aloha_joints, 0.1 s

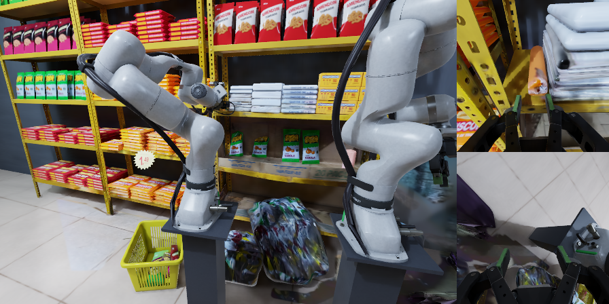R joints -49 -14 0 -157 -26 120 104, 131 -578 682, -50 -1 -87, -64 68 36, 82. L joints -45 -55 61 -155 146 163 -100, 501 343 912, 95 -6 -30, -6 -100 0, 47. Camera -731 19 1032, 93 22 -29, 23 -97 -1
[-0.783, -0.960, 1.065, -2.699, 2.552, 2.853, -1.750, 0.51, -0.851, -0.245, 0.001, -2.740, -0.461, 2.095, 1.818, 0.91]

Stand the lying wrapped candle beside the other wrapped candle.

[-0.787, -0.974, 1.068, -2.704, 2.573, 2.840, -1.756, 0.51, -0.851, -0.245, 0.001, -2.740, -0.461, 2.095, 1.818, 0.91]
